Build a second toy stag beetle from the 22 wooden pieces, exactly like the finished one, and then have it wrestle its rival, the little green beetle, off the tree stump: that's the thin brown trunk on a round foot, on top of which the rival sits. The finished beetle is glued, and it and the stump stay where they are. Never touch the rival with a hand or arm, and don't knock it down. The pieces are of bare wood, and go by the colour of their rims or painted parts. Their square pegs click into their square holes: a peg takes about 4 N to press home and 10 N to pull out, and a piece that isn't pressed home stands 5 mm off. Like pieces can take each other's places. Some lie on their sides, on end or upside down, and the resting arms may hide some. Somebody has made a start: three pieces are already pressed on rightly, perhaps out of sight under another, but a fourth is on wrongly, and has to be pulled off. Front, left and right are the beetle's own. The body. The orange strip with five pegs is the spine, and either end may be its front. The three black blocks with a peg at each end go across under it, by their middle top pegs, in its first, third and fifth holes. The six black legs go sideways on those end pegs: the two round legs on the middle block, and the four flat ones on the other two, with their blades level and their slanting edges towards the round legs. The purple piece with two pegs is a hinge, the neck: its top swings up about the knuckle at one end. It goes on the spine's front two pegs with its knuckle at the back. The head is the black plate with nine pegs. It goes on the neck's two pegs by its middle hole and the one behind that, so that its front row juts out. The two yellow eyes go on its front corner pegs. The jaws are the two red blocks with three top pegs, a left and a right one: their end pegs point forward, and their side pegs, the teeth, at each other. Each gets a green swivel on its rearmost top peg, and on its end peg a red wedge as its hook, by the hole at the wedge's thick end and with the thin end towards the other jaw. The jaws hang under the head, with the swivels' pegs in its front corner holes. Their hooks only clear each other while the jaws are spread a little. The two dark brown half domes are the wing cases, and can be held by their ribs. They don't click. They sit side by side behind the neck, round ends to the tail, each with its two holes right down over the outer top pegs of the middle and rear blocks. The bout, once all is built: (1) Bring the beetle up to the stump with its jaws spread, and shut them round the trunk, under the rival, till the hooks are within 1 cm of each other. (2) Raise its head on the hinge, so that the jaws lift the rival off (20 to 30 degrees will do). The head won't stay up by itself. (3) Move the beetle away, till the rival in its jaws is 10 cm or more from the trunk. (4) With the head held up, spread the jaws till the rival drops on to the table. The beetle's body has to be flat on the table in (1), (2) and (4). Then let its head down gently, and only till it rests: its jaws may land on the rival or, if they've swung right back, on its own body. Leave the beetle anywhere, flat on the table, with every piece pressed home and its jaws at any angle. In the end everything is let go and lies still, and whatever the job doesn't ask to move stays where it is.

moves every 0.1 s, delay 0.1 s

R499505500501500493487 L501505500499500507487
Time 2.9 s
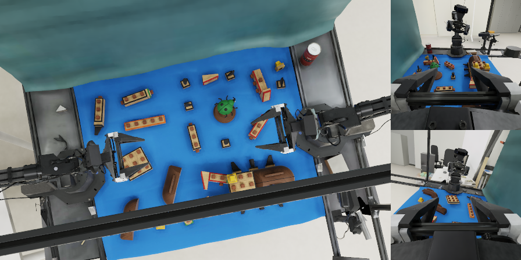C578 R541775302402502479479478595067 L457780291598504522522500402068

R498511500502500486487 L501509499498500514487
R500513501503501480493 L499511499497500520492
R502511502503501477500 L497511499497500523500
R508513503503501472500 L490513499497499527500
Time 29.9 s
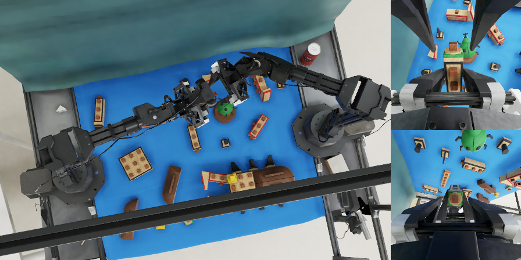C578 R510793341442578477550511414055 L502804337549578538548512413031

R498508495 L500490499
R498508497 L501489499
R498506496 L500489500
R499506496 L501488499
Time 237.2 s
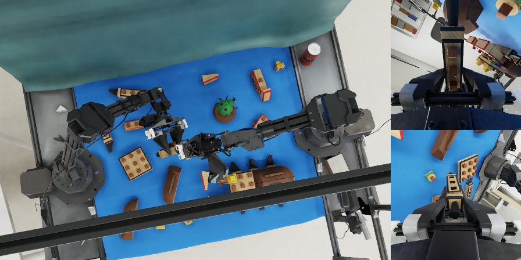C578 R483807299434575503430439463030 L477816295530518406577553535031

R491490506496500496490
R491490506497500496490 L501499498
R492491505497500496490
R492491503497500496490
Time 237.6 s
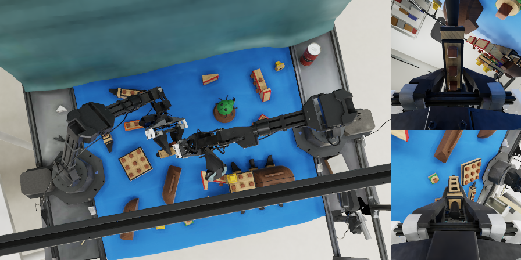C578 R482808299440580500426445462030 L477816295530518406577553535031

R492492504497500496490
R492492504497501499490
R492491505
R493490505
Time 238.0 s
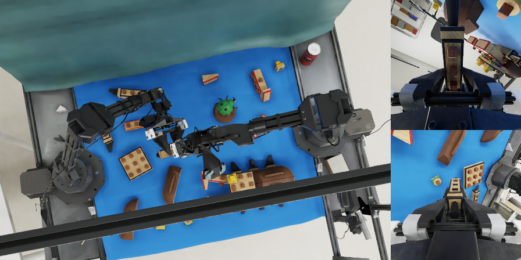C578 R482808298446584497423449463030 L478816294529518406577553535031

R493489504499501503490
R500500500500500500490
R500500500
hold
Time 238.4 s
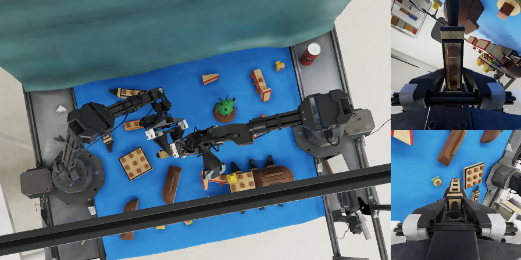C578 R482808298446584496423449463030 L478816294530518406577554535031

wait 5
R498503501
R497504500
R496505500
R495505500
R495507501
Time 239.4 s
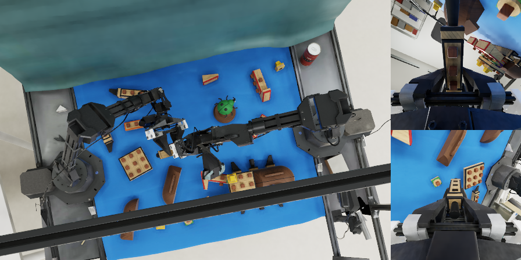C578 R482809298446584496423448463030 L477816294529519406577554534031

R494508501501501500490 L501499501
R494507500 L501498501
R494507500 L503498501
R494509499500501501490 L503497501
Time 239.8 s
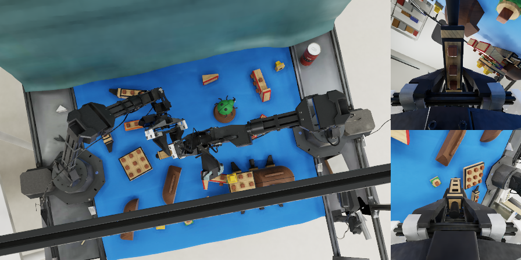C578 R481810298445584497423448463030 L477817294528520406577554534031

R500500500500500500490 L504496502499497498490
R500500500 L505495501498497498490
R500502501 L506495502498497498490
L504496501498498498490
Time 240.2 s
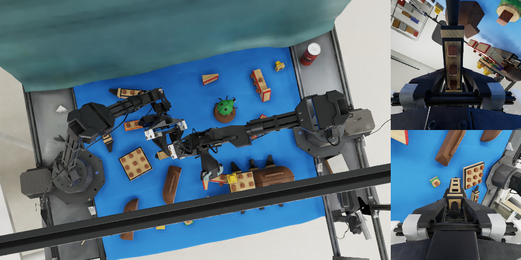C578 R481810298445583497423448463030 L476817294527520406577554534031

L505495501499498498490
R500499501 L505495502499498498490
R500497501 L505496502498497498490
R501496500 L505495502499497498490
R500494502 L504495503499498498490
R500493502499500500490 L504495501
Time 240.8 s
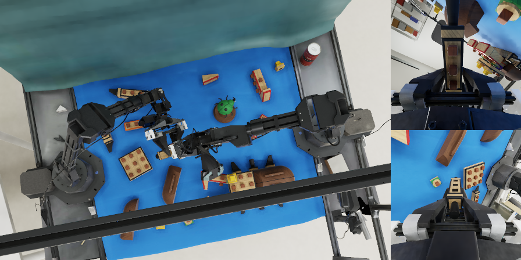C578 R481810298445584497423448463030 L477817294528520406577554534031

R500489500 L503495502
R500489501 L502496502
R500487502499500502490 L501496502
R500485501 L501497503
